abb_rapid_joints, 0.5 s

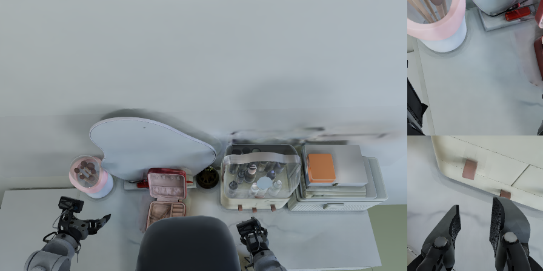R joints -128 -74 87 -129 -91 -3 18, 317 -200 96, 86 19 -47, 29 -95 14, 30. L joints 109 -81 -123 -133 51 -30 -61, 353 347 202, 78 -21 -59, -25 -97 1, 121. Camera 76 -31 1299, 45 -1 -89, -3 -100 0
T_ROB_R: MoveAbsJ [-128.0,-74.4,86.7,-128.9,-91.3,-2.6,18.5], vmax, fine, tool0;
T_ROB_R: g_MoveTo 30.3;
T_ROB_L: MoveAbsJ [108.8,-81.3,-123.0,-133.1,51.5,-29.8,-61.1], vmax, fine, tool0;
T_ROB_L: g_MoveTo 120.6;

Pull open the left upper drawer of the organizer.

T_ROB_R: MoveAbsJ [-127.5,-79.2,83.5,-128.6,-90.9,0.7,19.1], vmax, fine, tool0;
T_ROB_R: g_MoveTo 38.2;
